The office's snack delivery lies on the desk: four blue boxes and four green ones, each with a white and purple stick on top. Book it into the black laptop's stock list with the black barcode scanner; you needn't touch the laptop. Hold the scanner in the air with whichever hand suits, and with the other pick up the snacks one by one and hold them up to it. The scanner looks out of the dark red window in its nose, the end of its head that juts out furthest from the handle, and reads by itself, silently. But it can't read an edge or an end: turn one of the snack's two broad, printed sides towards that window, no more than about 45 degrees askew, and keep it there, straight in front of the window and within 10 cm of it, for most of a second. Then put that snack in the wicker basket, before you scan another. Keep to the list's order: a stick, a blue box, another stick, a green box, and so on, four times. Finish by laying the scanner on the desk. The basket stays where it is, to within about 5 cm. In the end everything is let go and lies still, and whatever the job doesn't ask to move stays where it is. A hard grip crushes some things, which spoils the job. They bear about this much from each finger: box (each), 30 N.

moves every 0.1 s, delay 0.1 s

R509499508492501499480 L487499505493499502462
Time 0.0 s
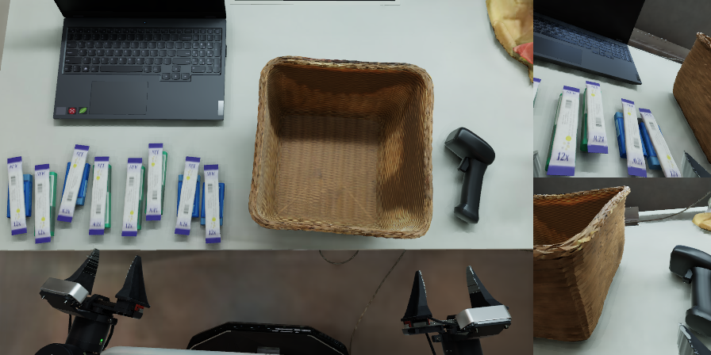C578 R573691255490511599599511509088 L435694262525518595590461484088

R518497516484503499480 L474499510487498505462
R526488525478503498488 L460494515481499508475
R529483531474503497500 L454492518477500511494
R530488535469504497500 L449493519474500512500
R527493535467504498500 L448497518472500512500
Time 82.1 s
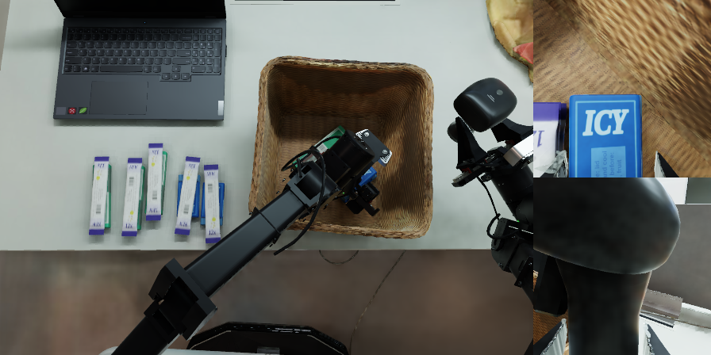C578 R580670318448484584585497552046 L545721299545587519562485423054

hold
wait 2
L496484500500499501500
L492468499500498501500
L481449498501495502500
L470438497502491503500
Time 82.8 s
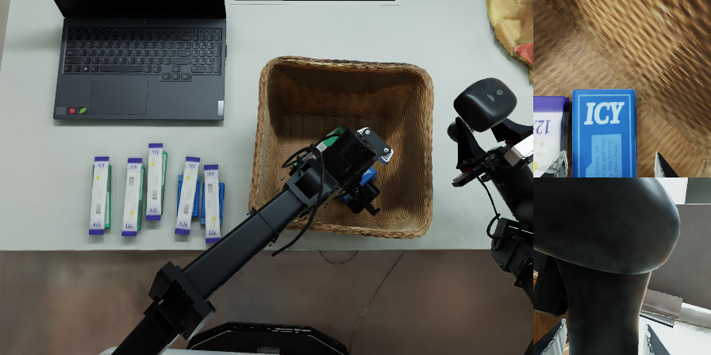C578 R580670318448484584585497552046 L544715298544588518563485424054

L460432497503489504500
L453436497503488504500
L446446495502487505500
L443450494502486505500
L438458493502485505500
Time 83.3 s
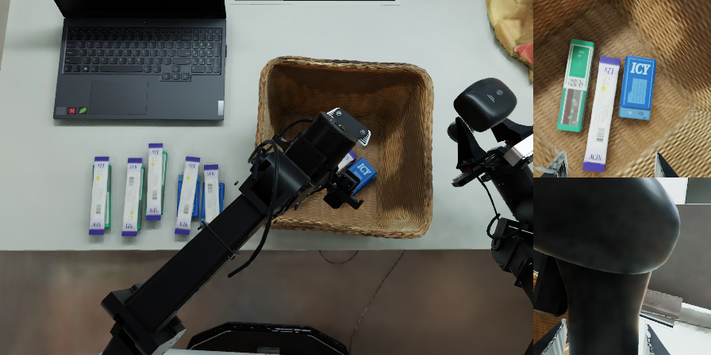C578 R580670318448484584585497552046 L525686297536589528574491433054

L435464493501485505500
L430476494501484504496
L427486494501484504500
L427499494502484503500
L430506496502484502500
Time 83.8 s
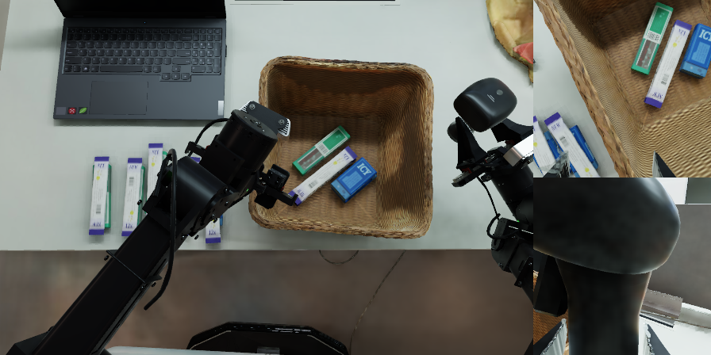C578 R580670318448484584585497552046 L493675295523591535588497452051

L432516497502485501500
L433521498502486501500
L435525498502487501500
L437527498502488500500
L439531498502488500500
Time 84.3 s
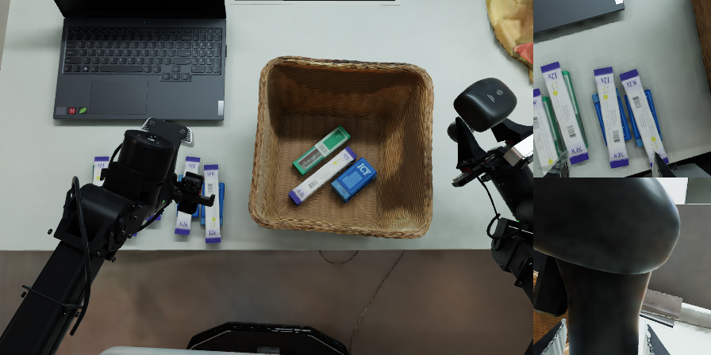C578 R580670318448484584585497552046 L459685293512592538597499474051

L440533498502489500500
L441535499502489500500
L442537499502490501500
L447537499502491501500
L452536500502492501500
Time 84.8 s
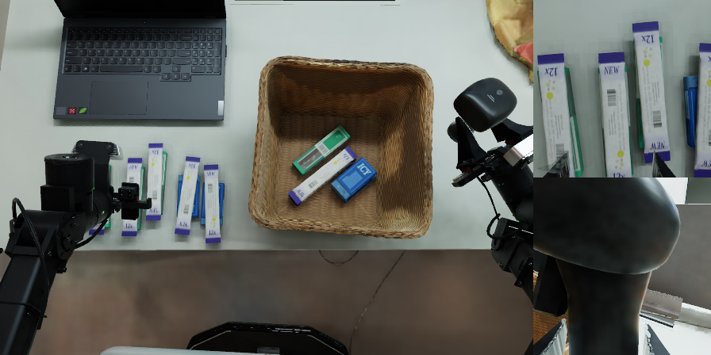C578 R580670318448484584585497552046 L429703291504592539600499494051

L467531502503495500500
L480528503502497500500
L492515503
L498505503
L499500503
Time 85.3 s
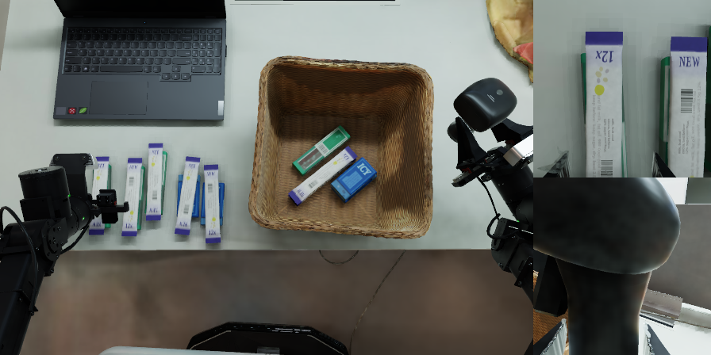C578 R580670318448484584585497552046 L417715291501592540600498501051

hold
hold
hold
hold
hold
L497511505500500501489
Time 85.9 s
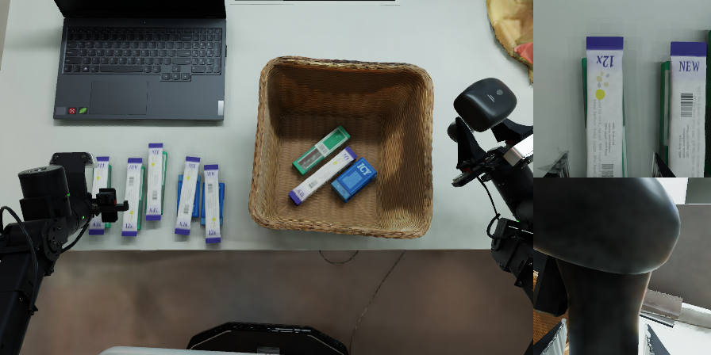C578 R580670318448484584585497552046 L417715291501591541600498501051

L494521509500500501489
L494523507500500500493
L497517504
L500508503
L501503502
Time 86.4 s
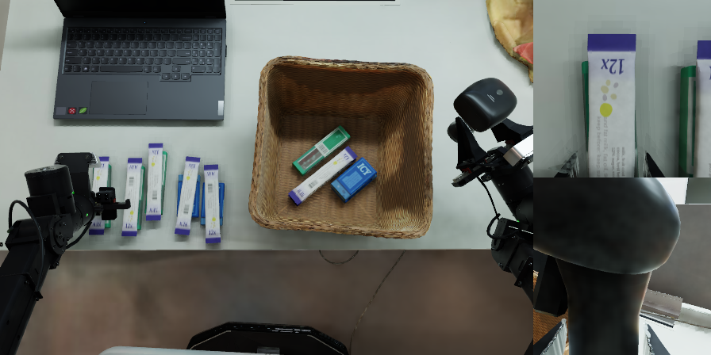C578 R580670318448484584585497552046 L416723293501592540600499501040

hold
hold
L501500500500500500480
L501500500500500500480
L500500500500500500488
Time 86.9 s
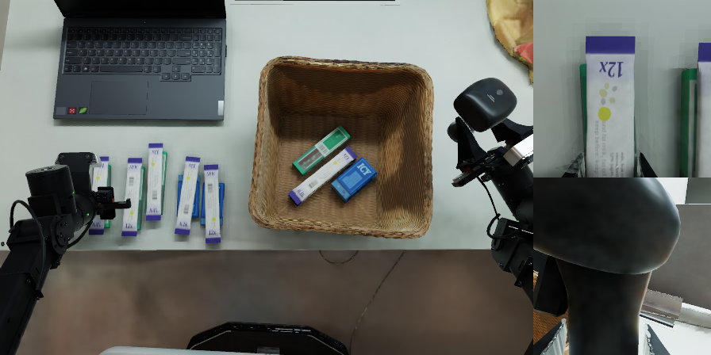C578 R580670318448484584585497552046 L416723294501591541600499501030

L500500500500500500493
L500501499500500500493
L500501499499500500493
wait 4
L500488499
L500476498
L500469499
L500467502
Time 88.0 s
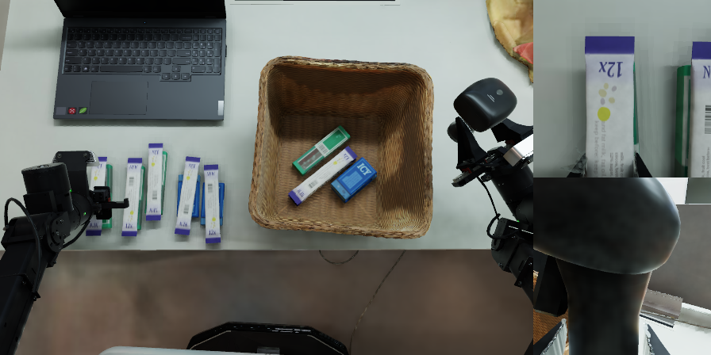C578 R580670318448484584585497552046 L416719293501592539600498501027

L500479501
L499489500
L499495501
L499495503
L499494503503499501490
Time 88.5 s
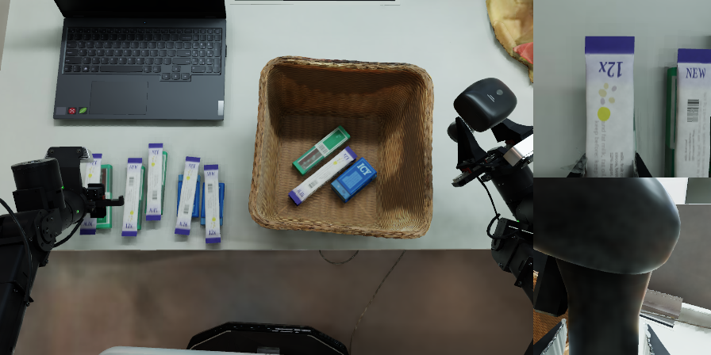C578 R580670318448484584585497552046 L416714293501592538600498501027

L499494503503499501490
L498495503502499501504
L499498502
L499499501501500500490
hold
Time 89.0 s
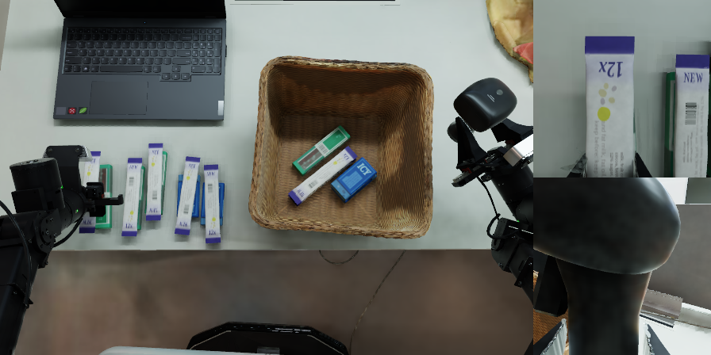C578 R580670318448484584585497552046 L416712294501592540600499501027

L500500501501500500504
hold
hold
L514491500502502499490
L528482502505505497490
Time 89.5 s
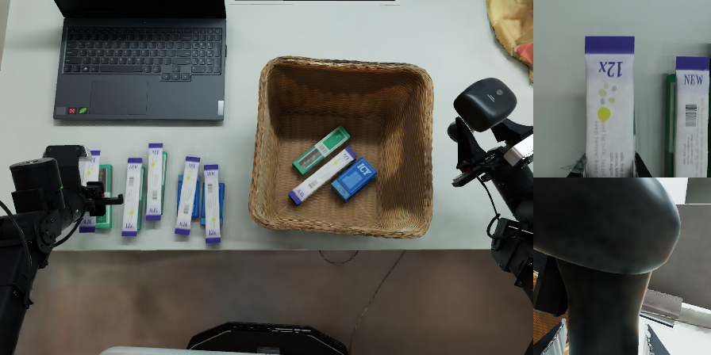C578 R580670318448484584585497552046 L416712294501591541600499501027

L546471503508508495490
L556466503510509493490
L562462503511509492490
L561461504511509492490
L560461505511509492490
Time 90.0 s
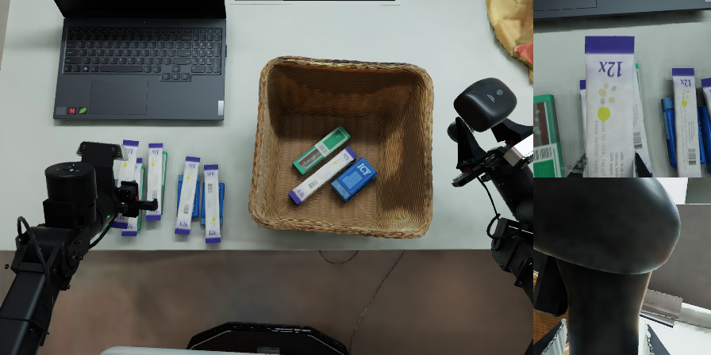C578 R580670318448484584585497552046 L440697294514584553599492486027

L560461506511508492490
L560461506512508492490
L560461506512508493490
L560462507513508493490
L561463508513508493490
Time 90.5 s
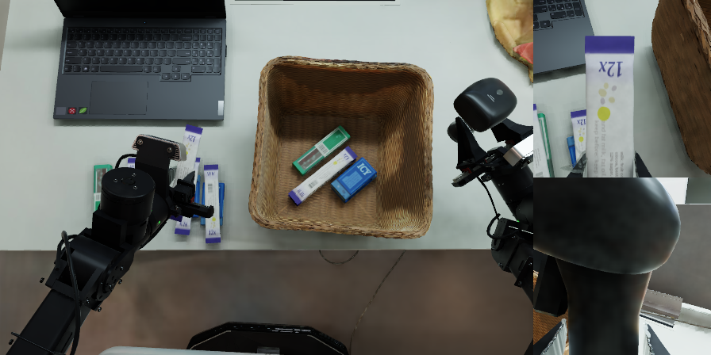C578 R580670318448484584585497552046 L469679295533571562593485468027

L561466508513508493490
L562466508513508492490
L563467508514508492490
L565469508514508492490
L566471508515508492490
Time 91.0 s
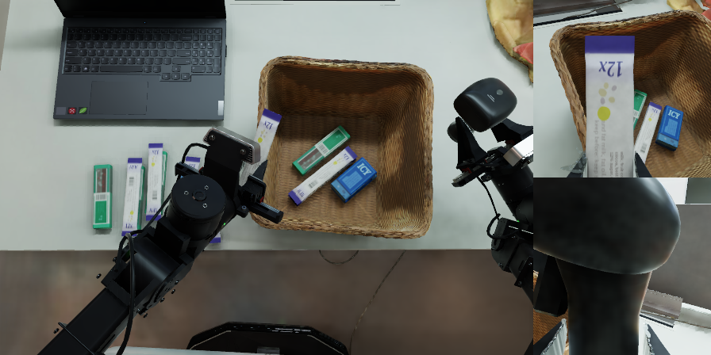C578 R580670318448484584585497552046 L500664296551553568585482450027

L566472508515508491490
L567474508516508491490
L567474508517508491490
L567475508517508492490
L567475508517508491490
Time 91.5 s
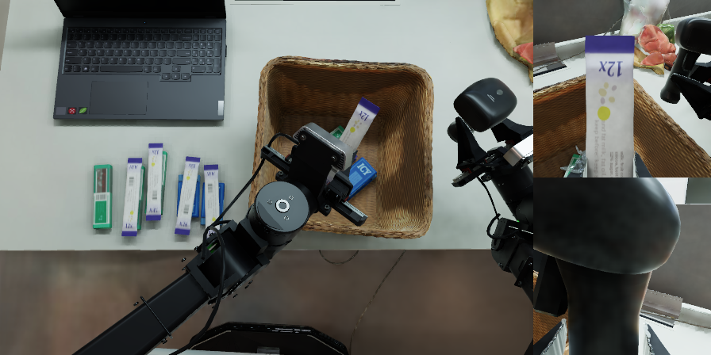C578 R580670318448484584585497552046 L533654297566531568574484435027

L561477506516507492490
L557479505514507492490
L543482504511505494490
L532486503509504495490
L517491501506503497490
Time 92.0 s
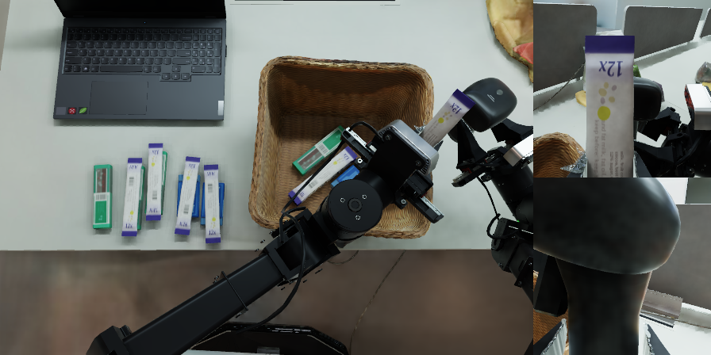C578 R580670318448484584585497552046 L559647298576510565565489425027

L507494500504502498490
L502494500
L501494500
L501496500
L501497500
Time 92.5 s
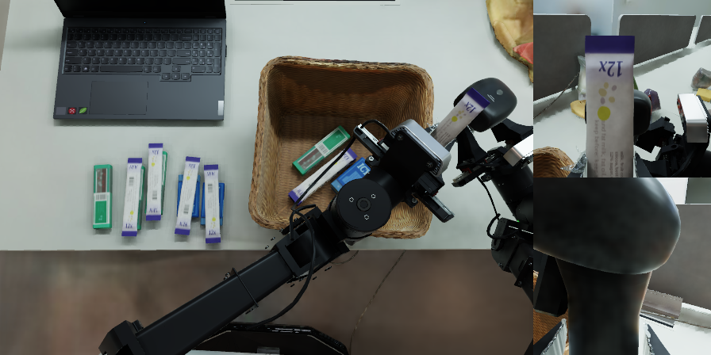C578 R580670318448484584585497552046 L562646298577507564564490424027

L501497500
hold
hold
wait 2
L490512500496500506490
L480523500492501511490
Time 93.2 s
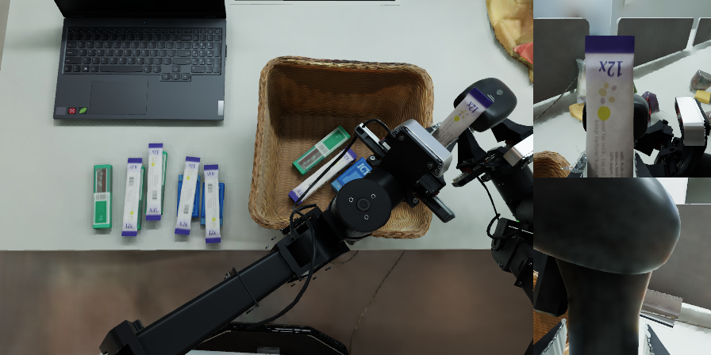C578 R580670318448484584585497552046 L562646298577507563563491423027

L468539499486501518490
L459545502483501521490
L459552501481501524490
L462557500481502525490
L466560500480503526490
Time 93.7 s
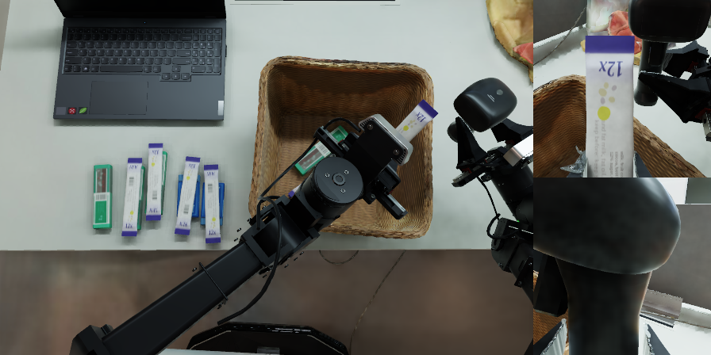C578 R580670318448484584585497552046 L547665300571542557565493424027

L468559500480503526490
L471565500480503526490
L472570499480502526490
L476571498481502524490
L479570497483502522490
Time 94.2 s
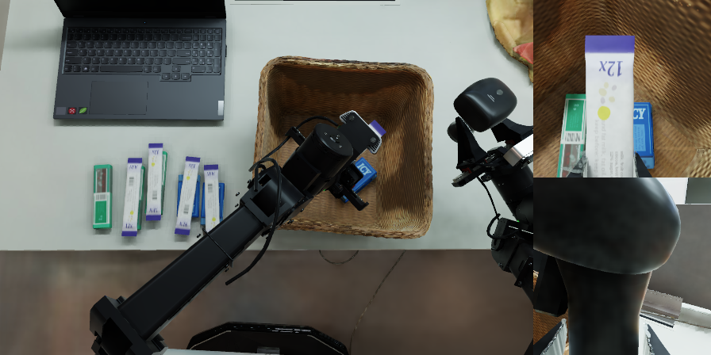C578 R580670318448484584585497552046 L535693302549578538564497423027

L485563496487501516490
L490554496491501512490
L494536498496500507490
L496527498498500504490
L497513500500500502514
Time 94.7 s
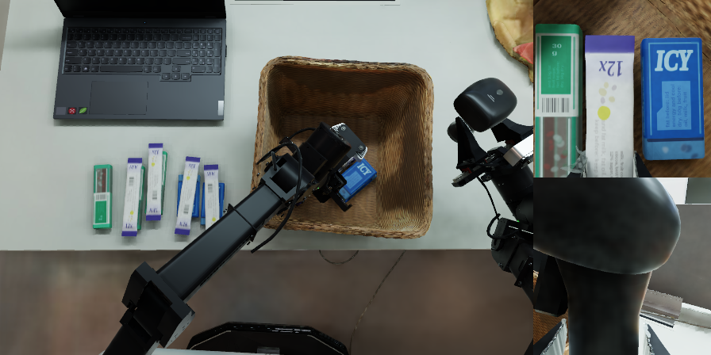C578 R580670318448484584585497552046 L530717302533591524563498422027

L497506500500500501512
L496503499500499502508
L496503498
L496502498
L496502498
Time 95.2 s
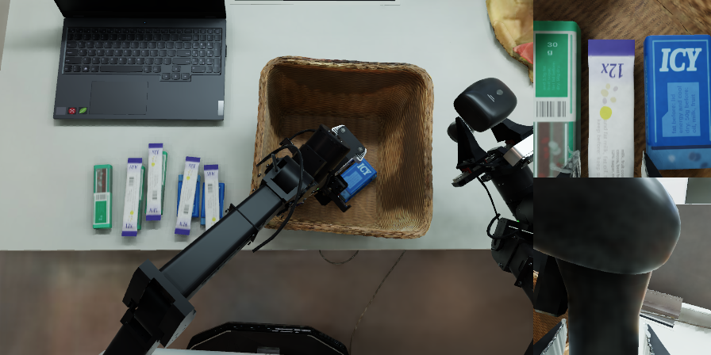C578 R580670318448484584585497552046 L530719303533591525563499422038

L497502498
L498501498
L499500498
hold
hold
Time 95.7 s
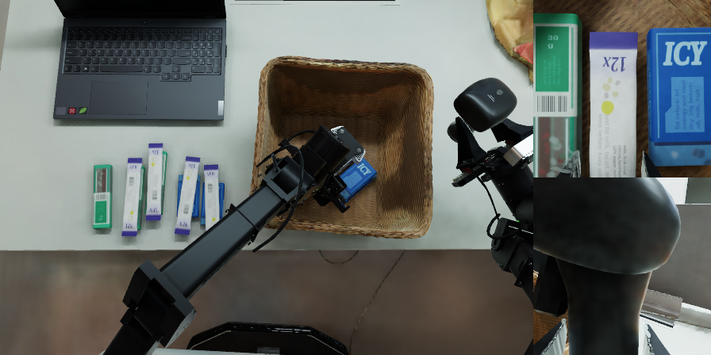C578 R580670318448484584585497552046 L529720302532592525563499422038

hold
hold
L499482499
L498465498501498501500
L494442494502494502500
L488431490502491503500
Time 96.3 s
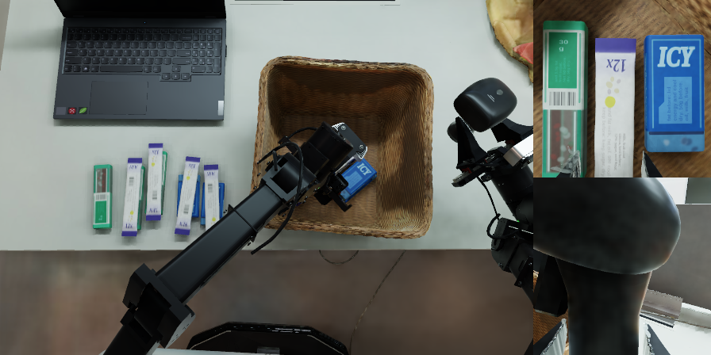C578 R580670318448484584585497552046 L529712302530592526564500424038

L475431486502488503500
L464437486502486504500
L452447487501484503500
L444454487502483502500
L434468489502482500500
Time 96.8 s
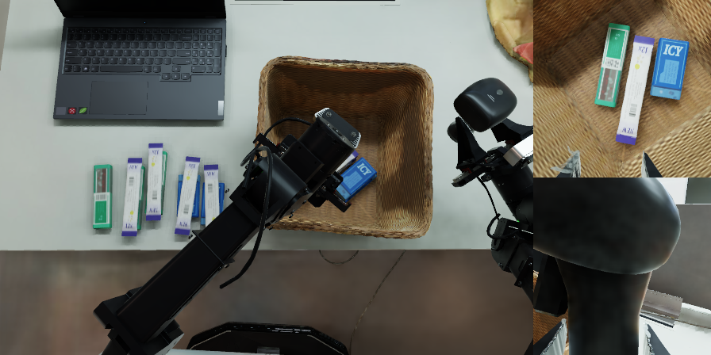C578 R580670318448484584585497552046 L516681296522591535577506437038

L430480491503481499500
L429496494503482498519
L431506497503483498519
L432516498503484497512
L433521498503484497500
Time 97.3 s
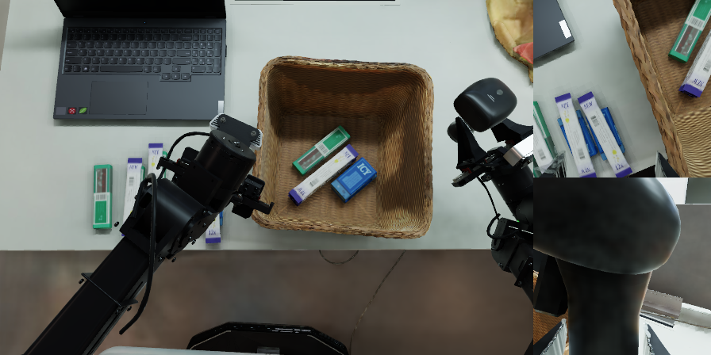C578 R580670318448484584585497552046 L481677292511590541592506461055

L435526498503485497500
L438529499503487497500
L440532499502488497500
L440534499502489497500
L441536499502489497500
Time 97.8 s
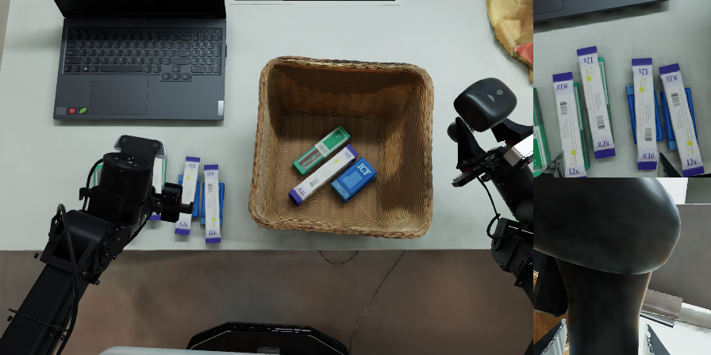C578 R580670318448484584585497552046 L448691290503590544599504486056

L442538499503489497500
L447538500503491497500
L451537501503492498500
L467532503503495498500
L480529504502498499500
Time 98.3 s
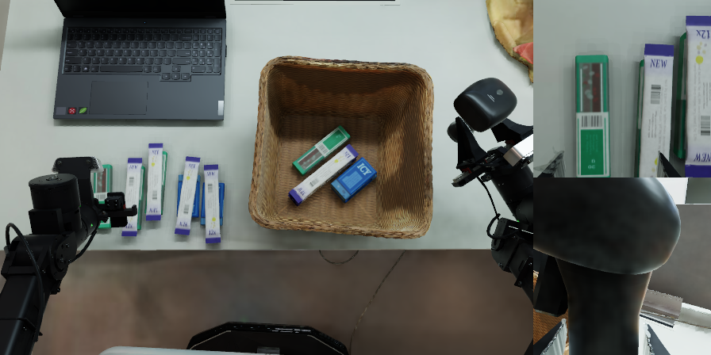C578 R580670318448484584585497552046 L420709289497589545600500506056

L493517505
L500506505
L501501504
L501501503
L501501502
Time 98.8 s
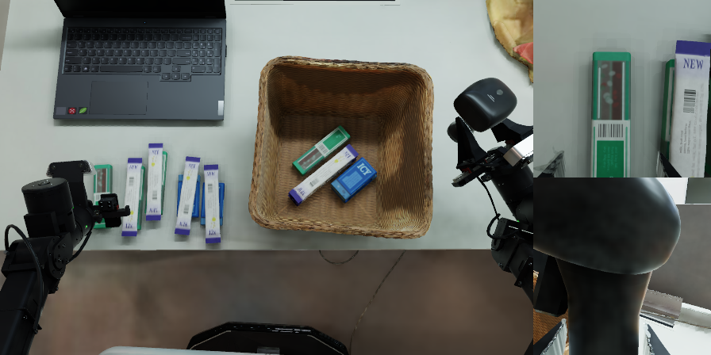C578 R580670318448484584585497552046 L417714289497589546600499507056

L501502502
L501501502
hold
hold
hold
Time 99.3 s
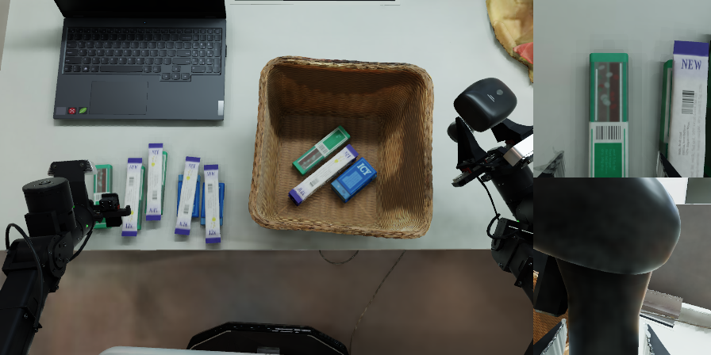C578 R580670318448484584585497552046 L417715290498589546600499506056

L498508507501499500490
L497516514500498500490
L497523512500497500493
L497525508
L498520504
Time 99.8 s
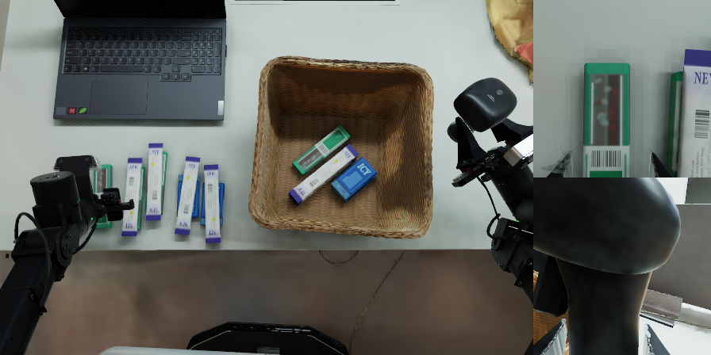C578 R580670318448484584585497552046 L417721293498589546600499507047

L498515501
L498507501501499501479
L498503500500499500479
L498501499500499500488
L498501498500499500493
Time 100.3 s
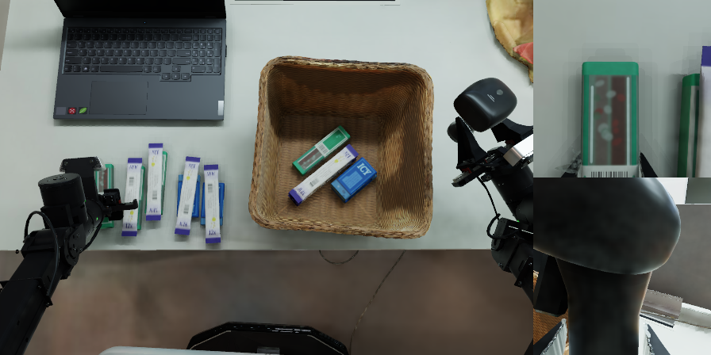C578 R580670318448484584585497552046 L417726294498588547600499507033

L498501499500499501493
L499501499500499501493
L499501499500499500504
L499501499500499500490
hold
L499501499499499500504
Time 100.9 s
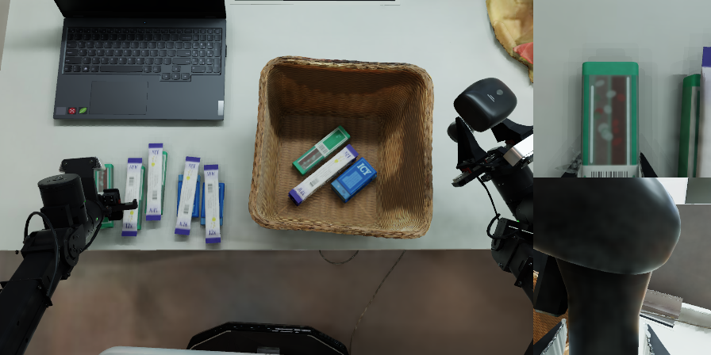C578 R580670318448484584585497552046 L417726294498588547600498507033

hold
hold
L499501499499500500490
hold
L500501499499500501504
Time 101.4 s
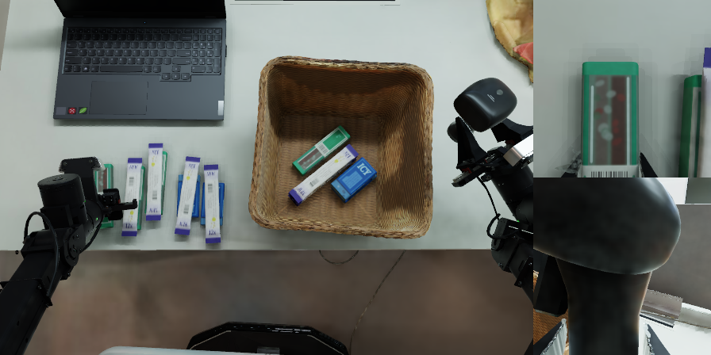C578 R580670318448484584585497552046 L417726294498588547600498508033

hold
hold
L500501499500500500490
hold
L501484498501501500490
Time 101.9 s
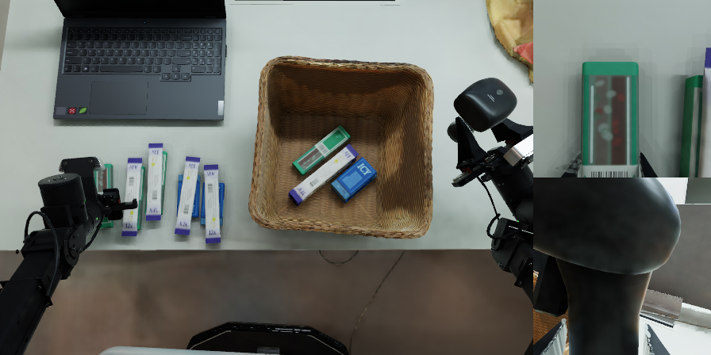C578 R580670318448484584585497552046 L417726294497588547600499508033

L503467498501501499490
L512445500505504497490
L521432504510507496490
L538435503512510494490
L550443504513512492490
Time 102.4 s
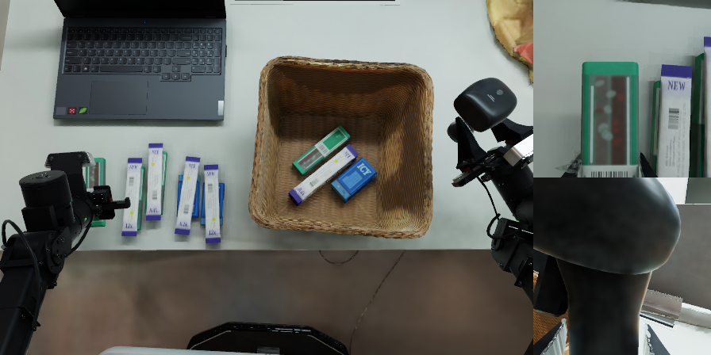C578 R580670318448484584585497552046 L420707293500586552600497504033

L560451505513512491490
L563454507514511491490
L566457508515511491490
L565458509516510491490
L565458511517510491490
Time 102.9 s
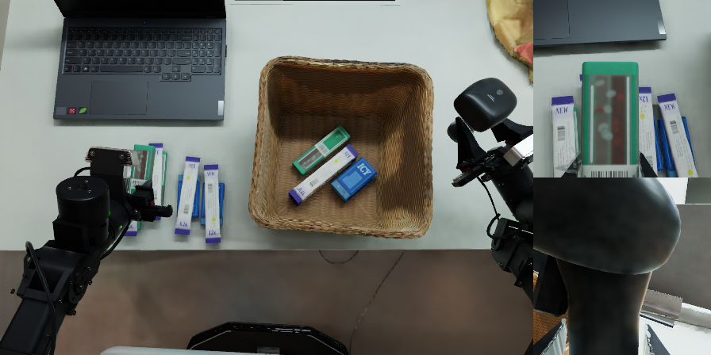C578 R580670318448484584585497552046 L449689293520575563598487484033

L566457511518510491490
L567458511518510491490
L568460510517510491490
L569461510517510491490
L569461509517510490490
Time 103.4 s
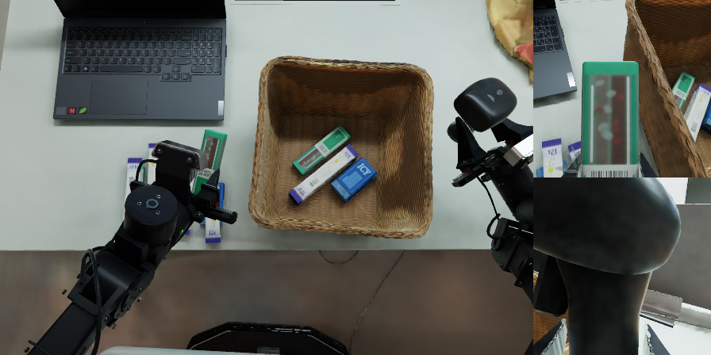C578 R580670318448484584585497552046 L480675295539558572592483464033

L570461509517510490490
L569461508518510490490
L569461508518510490490
L570461507518510490490
L570461506518510490490
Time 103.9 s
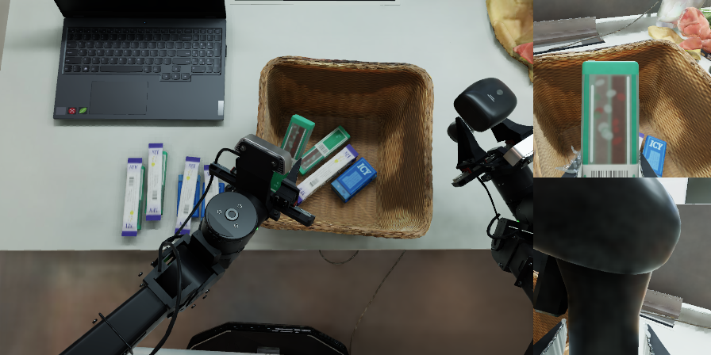C578 R580670318448484584585497552046 L512664297556538574583482447033

L569461505518510490490
L568461504518510490490
L568461503518511490490
L564463502517510490490
L558465501516510491490
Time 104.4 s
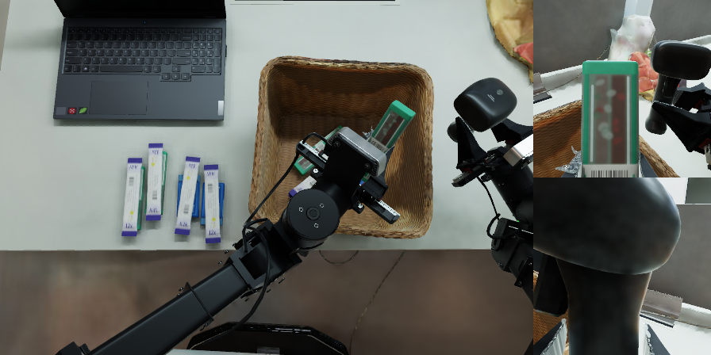C578 R580670318448484584585497552046 L545654299569516570572486432033

L544468499513508492490
L533472497511507494490
L517477496508505495490
L507481495505504496490
L502482496504502496490
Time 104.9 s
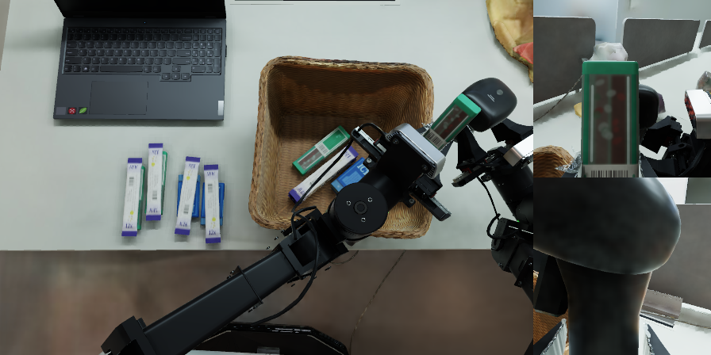C578 R580670318448484584585497552046 L561649299575504566566491425033

L502483496504502496490
L501485496503502497490
L501485496503502497490
L501487496503502497490
L501490497502501498490
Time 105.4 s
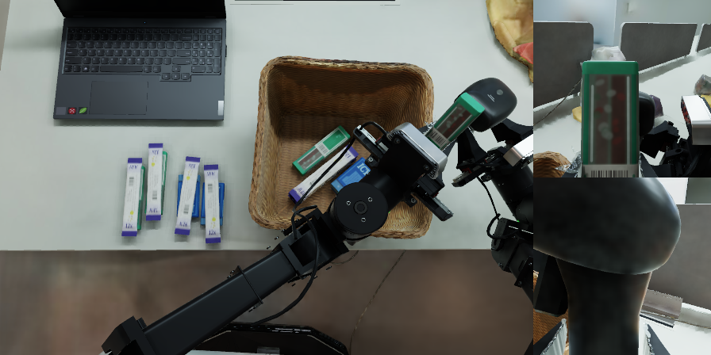C578 R580670318448484584585497552046 L562647299576502565565491424033

L500493498
L500496499
hold
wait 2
L489511503497501505490
L479523507493501510490
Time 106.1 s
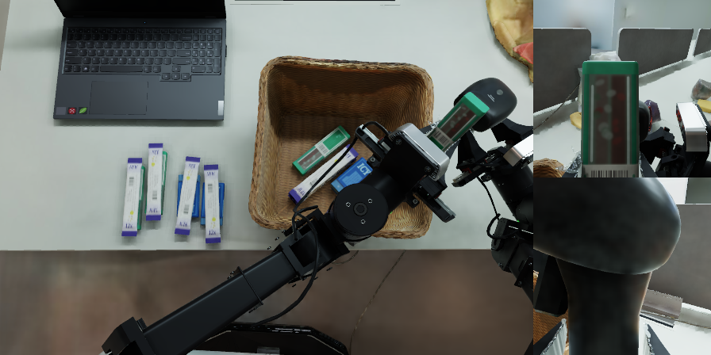C578 R580670318448484584585497552046 L562646298577501564564491423033

L468539512488501518490
L460552518485499523490
L460561517483500526490
L464563516482501526490
L468564516481502527490
